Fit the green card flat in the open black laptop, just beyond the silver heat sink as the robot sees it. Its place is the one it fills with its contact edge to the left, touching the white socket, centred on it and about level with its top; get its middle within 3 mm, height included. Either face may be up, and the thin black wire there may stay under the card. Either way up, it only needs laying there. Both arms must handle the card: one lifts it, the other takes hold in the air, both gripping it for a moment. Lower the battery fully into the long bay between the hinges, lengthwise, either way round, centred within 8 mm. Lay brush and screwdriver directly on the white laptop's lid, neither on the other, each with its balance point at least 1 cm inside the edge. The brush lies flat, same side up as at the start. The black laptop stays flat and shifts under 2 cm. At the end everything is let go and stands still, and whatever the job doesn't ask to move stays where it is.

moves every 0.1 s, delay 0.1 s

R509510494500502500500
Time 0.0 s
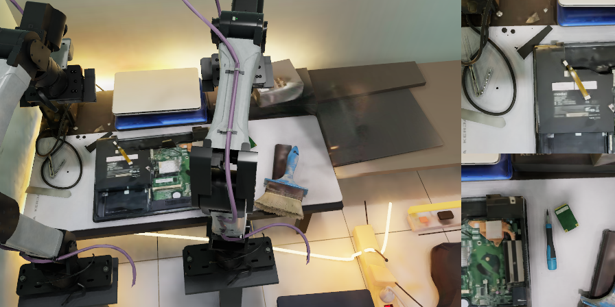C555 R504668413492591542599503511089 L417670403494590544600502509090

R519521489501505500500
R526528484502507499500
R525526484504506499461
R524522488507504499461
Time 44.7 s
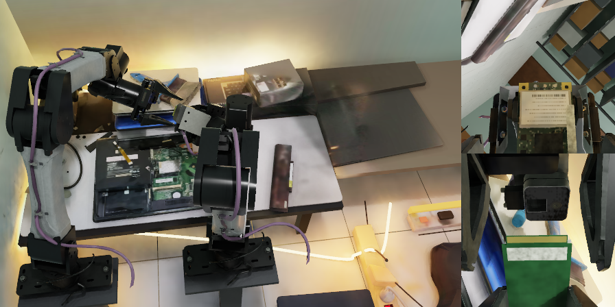C555 R473700423428524565535432565029 L471699420593534485536430562059

hold
hold
hold
hold
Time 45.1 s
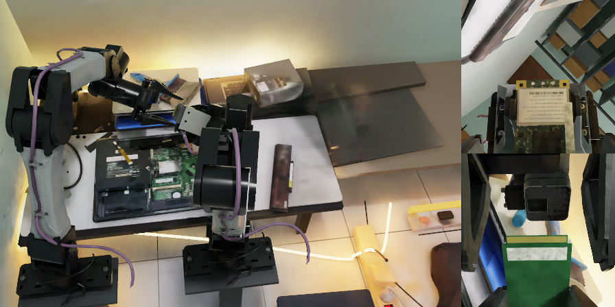C555 R473700423428524565535432565029 L472699420593533485535430562059

hold
L500500500500500500460
L500500500500500500460
L500500500500500500460
L500500500500500500473
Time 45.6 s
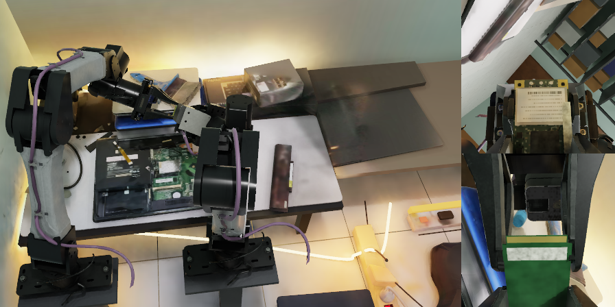C555 R473701423428524565535432565029 L472699420593533485535430562028

L500500500500500500473
L500500500500500500473
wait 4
R500499500500500500517
R500499500500500500517
R500500500500500500516
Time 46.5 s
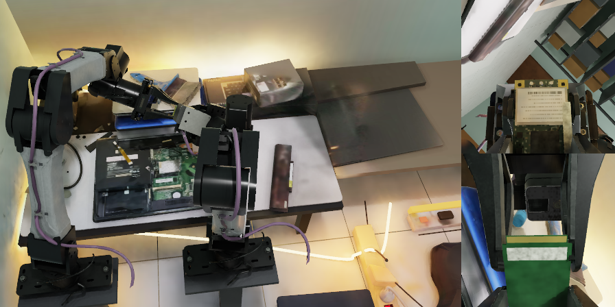C555 R473701423428524565535432565037 L472699420593533485535430562028

hold
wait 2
R510496491
R520493481
R526494477496502500500
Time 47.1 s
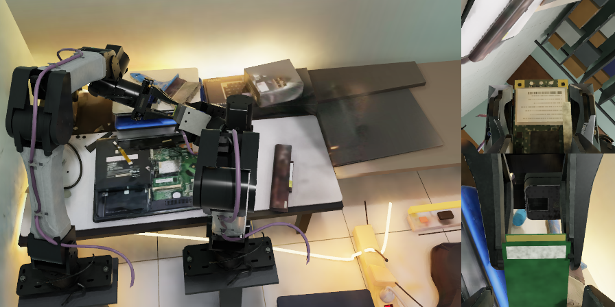C555 R476698422429523567536431563045 L472699420593533485535430562028

R523502474490504500500
R517514476482506501500 L498502499507504501490
R516518480478509501500 L496504498514508501490
R518518484476512501500 L494505497520511502490
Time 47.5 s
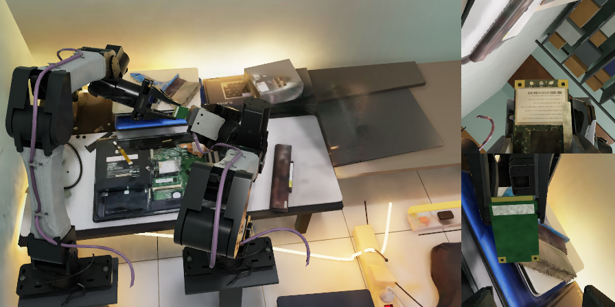C555 R483697417435528570540434563045 L472699420593533484536428560029

R521516487475515501500 L493508499524513503490
R523516487475516500500 L492513499524513505490
R523517486474517500500 L491516499524514505490
R523517486474517500524 L490519499524514506490
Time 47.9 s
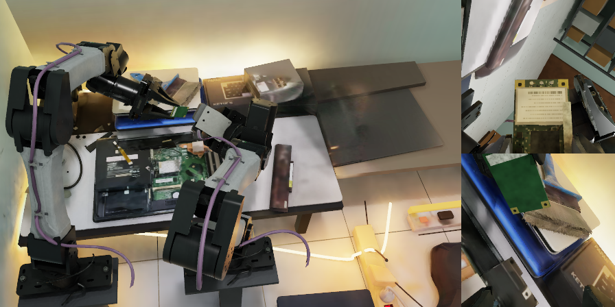C555 R489699414445542572549447569045 L471697418591537482541417538029

R524517485474518501524 L490520499524514506490
R524516485475518501513 L490521499524514506490
R524515484475519501500 L489519499525514506490
R523513484475519500500 L489518499525514506490
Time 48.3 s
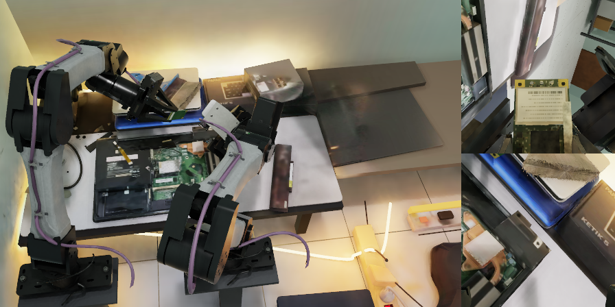C555 R496702411458558570561461569069 L469700417588544481547412512029

R524513485475519500500 L489517498525514506490
R525513485475519500500 L489515498526515506490
R525515484475519501500 L489513498527515505490
R524514483475519501500 L489511500529515505490
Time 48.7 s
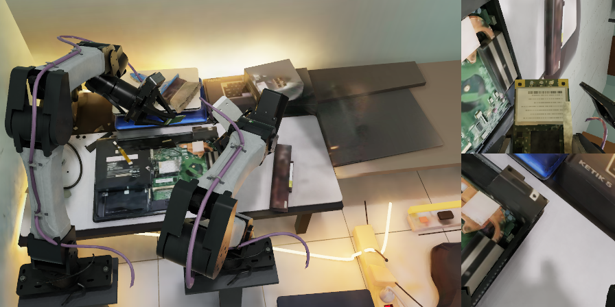C555 R503704409471572562572474564069 L467704416584551480549414487029

R524513483476519501500 L489511499528515505490
R524512483476519500500 L489511501529514505490
R524512482476519500500 L490512501529514505490
R523511482476519500500 L490512502529515505490
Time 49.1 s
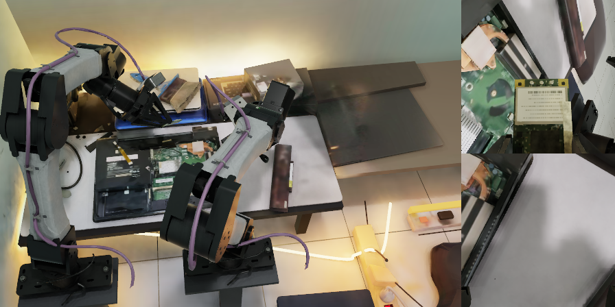C555 R512707405482586548583487554069 L464706414580558483548423458029

R523511482476520500500 L490512503529515505490
R523511482476520500500 L490512504529515505490
R524510481476520500500 L490512503529515505490
R524510481477519500500 L490511504529514505490
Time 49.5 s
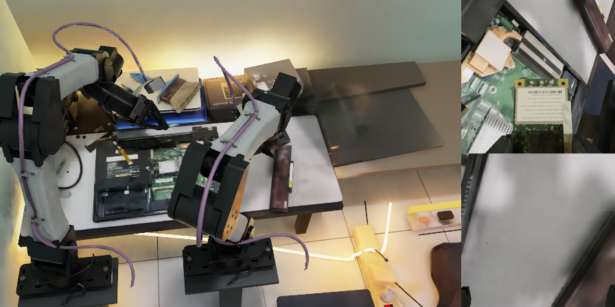C555 R519710402491595531592496539069 L462708413576563488542437435029

R523509480477519500500 L491510505529514505490
R521509480476519500500 L491510506529514505490
R521509480476519500500 L491510506529515506490
R521508479476519500500 L491510507530515506490
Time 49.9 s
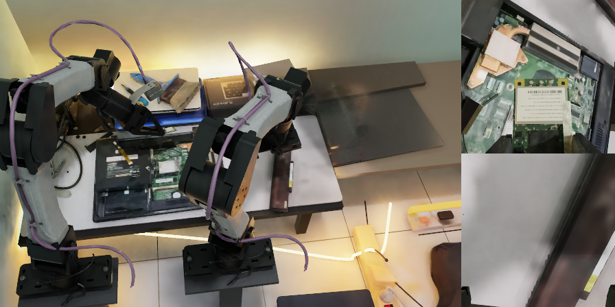C555 R526712399496599515597500525069 L460710411574567493535453419029

R521508478476519500500 L491510507530514505490
R518510478475519500500 L491510506529514505490
R515512480475519500500 L491510507529514505490
R509515482476518500500 L492511509526512505490
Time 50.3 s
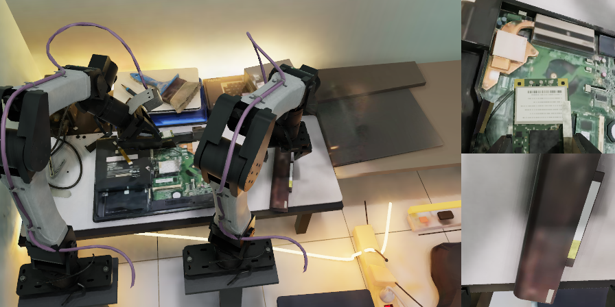C555 R533715396498600494600502504069 L458713410572570501523478405029

R505516483479516500500 L492512510522509504490
R502514485481514500500 L493512511517507504490
R500509487486510500500 L494509511513505504490
R499504489490506501500 L496508510510503503490
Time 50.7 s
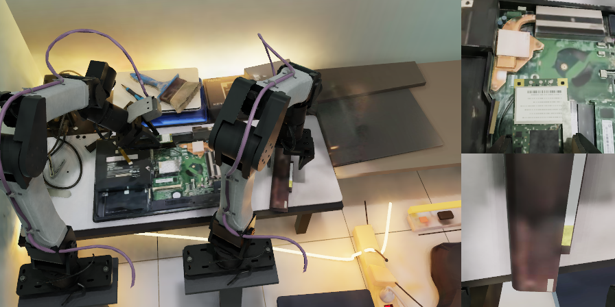C555 R535719394497598480600501491069 L457715410571570505515491402029

R497501490493503501500 L496511509508502503490
R497500491494501502500 L495513507506501503490
R497500491494500502500 L495513507506501503490
R497500491494500502500 L495514507505501503490
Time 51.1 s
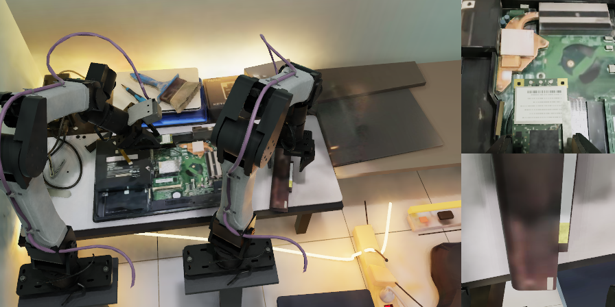C555 R536720394497598478599500487069 L457717410571570507513496401029

R497501493495500502500 L495512507504500503490
R497501495496500502500 L496510508504500503490
R498501497 L496509507503500503490
L495509507502500503490
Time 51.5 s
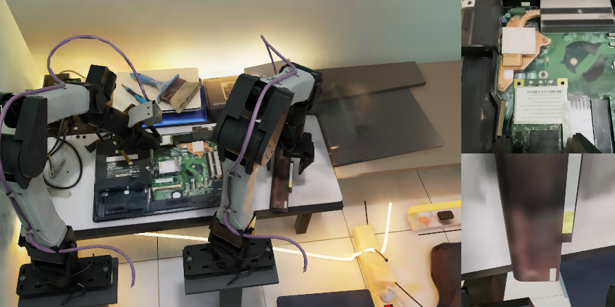C555 R535720392496596474599501487069 L457718411571570508512499401029

L495509506502500503490
L495509506501500503490
L496509505
L497507504
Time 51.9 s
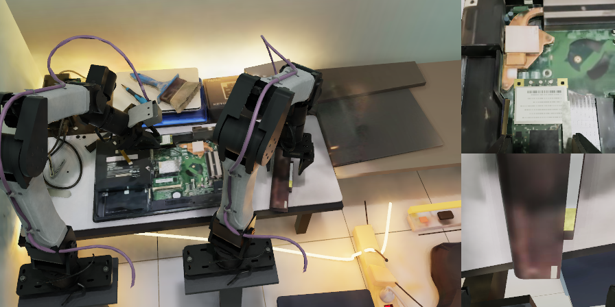C555 R535720391495596473599501487069 L457719411570571508512500401029

L497504504
L498500503
L499499502
L501498501
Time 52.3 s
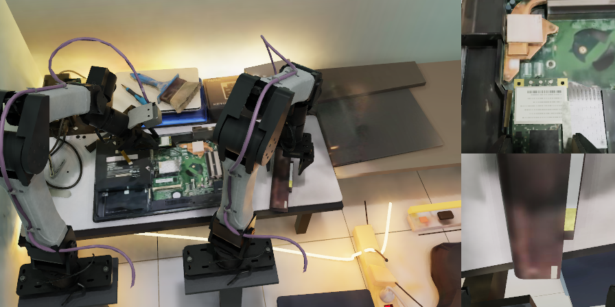C555 R535720391495596473599501487069 L456721412569572509512500401029

L501498501
L501498501
L501498501
L501498501
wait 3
